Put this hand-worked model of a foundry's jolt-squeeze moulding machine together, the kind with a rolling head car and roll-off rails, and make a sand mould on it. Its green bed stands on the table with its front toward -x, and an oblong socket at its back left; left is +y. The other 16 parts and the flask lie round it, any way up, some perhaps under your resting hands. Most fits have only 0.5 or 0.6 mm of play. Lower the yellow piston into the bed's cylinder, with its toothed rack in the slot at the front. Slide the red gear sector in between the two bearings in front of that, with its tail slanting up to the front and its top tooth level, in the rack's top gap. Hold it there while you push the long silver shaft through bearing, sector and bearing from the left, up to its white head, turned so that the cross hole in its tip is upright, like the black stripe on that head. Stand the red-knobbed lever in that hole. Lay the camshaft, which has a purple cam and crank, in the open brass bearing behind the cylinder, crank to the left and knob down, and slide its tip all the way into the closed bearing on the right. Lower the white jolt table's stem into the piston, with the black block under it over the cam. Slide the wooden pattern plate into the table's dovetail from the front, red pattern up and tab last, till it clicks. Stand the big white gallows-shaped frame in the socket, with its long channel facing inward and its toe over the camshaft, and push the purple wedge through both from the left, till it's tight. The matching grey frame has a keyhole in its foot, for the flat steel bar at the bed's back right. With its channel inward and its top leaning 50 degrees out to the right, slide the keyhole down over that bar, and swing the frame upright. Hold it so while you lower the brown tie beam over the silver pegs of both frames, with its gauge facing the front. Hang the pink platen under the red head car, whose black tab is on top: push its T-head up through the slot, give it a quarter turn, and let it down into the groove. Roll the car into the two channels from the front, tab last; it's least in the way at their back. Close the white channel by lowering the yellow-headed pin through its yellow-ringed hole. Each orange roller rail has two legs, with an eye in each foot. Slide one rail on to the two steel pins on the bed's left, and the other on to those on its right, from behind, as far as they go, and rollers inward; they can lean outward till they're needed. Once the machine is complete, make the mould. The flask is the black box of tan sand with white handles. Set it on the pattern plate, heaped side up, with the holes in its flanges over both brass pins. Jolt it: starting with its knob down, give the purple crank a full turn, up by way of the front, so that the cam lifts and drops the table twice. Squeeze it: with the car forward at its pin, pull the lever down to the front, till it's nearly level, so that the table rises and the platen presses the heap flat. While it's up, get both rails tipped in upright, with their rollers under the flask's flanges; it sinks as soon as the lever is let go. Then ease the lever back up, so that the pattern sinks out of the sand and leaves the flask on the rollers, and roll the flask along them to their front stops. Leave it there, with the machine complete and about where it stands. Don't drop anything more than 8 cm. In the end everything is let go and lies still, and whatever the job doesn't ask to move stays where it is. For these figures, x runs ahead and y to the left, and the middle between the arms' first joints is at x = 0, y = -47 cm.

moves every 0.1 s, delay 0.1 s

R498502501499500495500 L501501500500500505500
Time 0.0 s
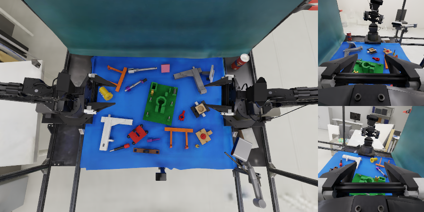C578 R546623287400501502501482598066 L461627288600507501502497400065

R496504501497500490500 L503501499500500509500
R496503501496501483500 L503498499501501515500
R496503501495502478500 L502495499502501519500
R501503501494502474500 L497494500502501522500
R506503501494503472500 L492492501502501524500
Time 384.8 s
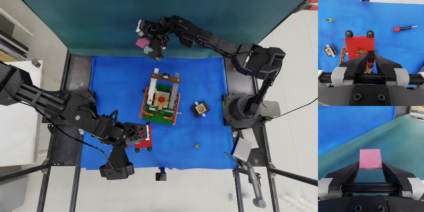C578 R482638359439573532427433515052 L479626248520597486405516473014

R487420454499502527490 L486433539490448510490
R493424450497501525490 L482443544492447513490
R501427446494500524490 L484464534495460510490
R507430443493499523490 L489485524497472508490
R514434440491497521490 L496500509498487503490
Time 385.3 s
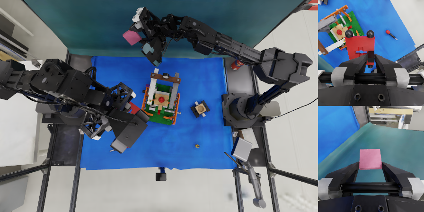C578 R479611341421552532452415520052 L473608263512599488443497418014

R519438438489496520490 L501506501499495500490
R525445438487496518490 L501505499
R529450437486495517490
R535454437485494515490 L499496500
R539459438484493514490 L499495500
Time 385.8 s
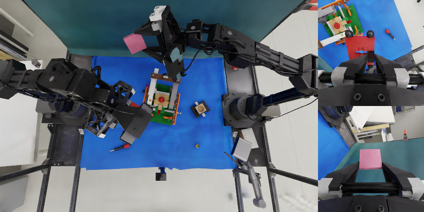C578 R490586313407533519475410535052 L473610264509599488450494414014

R544466440483492512490 L499495500
R547472441482491511490 L500497500
R551479443481490509490
R553483445480490508490
R555490446475489506490
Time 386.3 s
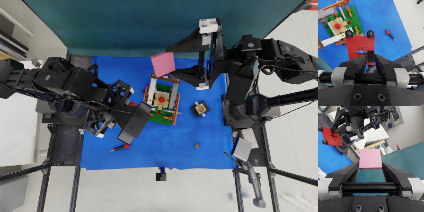C578 R509573290402521502483417552052 L473609264511599488450495414014

R555496446472487505490
R550503445463486502490
R544509444455485499490
R522515446449486494490
R503517449447488490490
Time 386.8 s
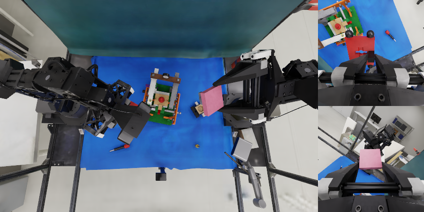C578 R534570267403508475474454585052 L473609264511599488450495414014

R476524454446492485490
R459527456446494482490
R442535460450498481490
R434540465454501480490
R432543470459504482490
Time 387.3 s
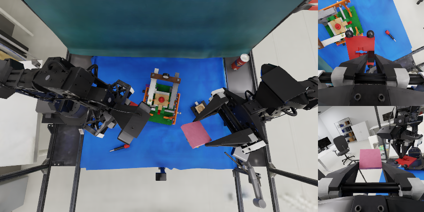C578 R522580249407503463467538586052 L473609264511599488450495414015

R433542474463506484490
R437545478465507486490
R439548480466508488490
R442550484467509490490
R445552486467510491490
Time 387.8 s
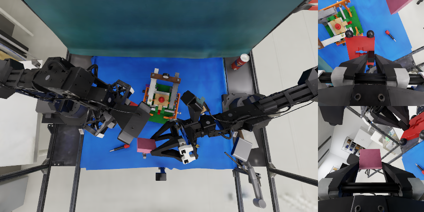C578 R494601241404507472492587549052 L473609264511599488450495414015

R450556489463512493490
R453558493460514494490
R460557500456516498490
R465555506453518501490
R477540515452518507490
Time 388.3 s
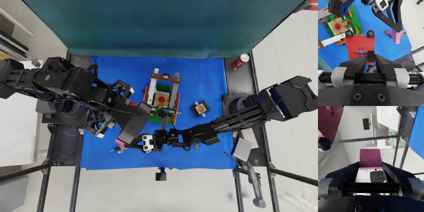C578 R471632241400506493507597476052 L473609264511599488450495414015

R486526520453518512490
R498502528454517519490
R507485531455516523490
R516472534458513528490
R522470535460511530490
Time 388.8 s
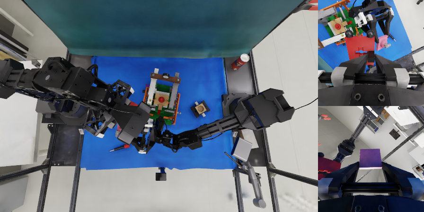C578 R469636253403488521476557421052 L473609264511599488450495414015

R524473530467508528490
R524477526473507525490
R521482519481505520490
R518484513486503516490
R512489505493501509490
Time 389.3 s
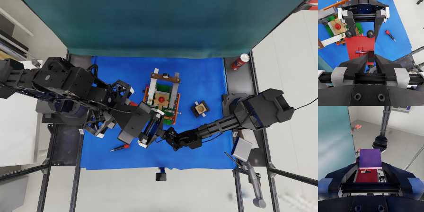C578 R477627266416469544453502412052 L473609264511599488450495414015

R507491500498500505490
R505491497500499503490
R505492497500499503490
R504492496500498503490
R504492497
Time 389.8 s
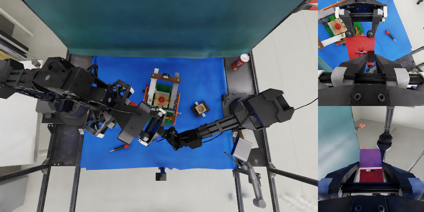C578 R479627267418467547452497413052 L473609264511599488450495414015

R504491496
R503493498
R501497498
R500500498
hold
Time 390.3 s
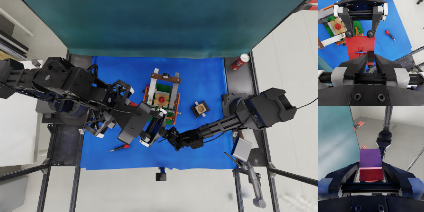C578 R480625267418466545453496412052 L473609264511599488450495414015

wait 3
L500500500
L499502501499501500490
L499503501
L499504502
L500505503
L500505503
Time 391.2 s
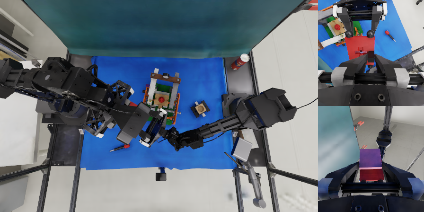C578 R480625267418466545453496412052 L473610264512598487449495414015

L500505502
L500505501
L500504502
L500503502
L500502502
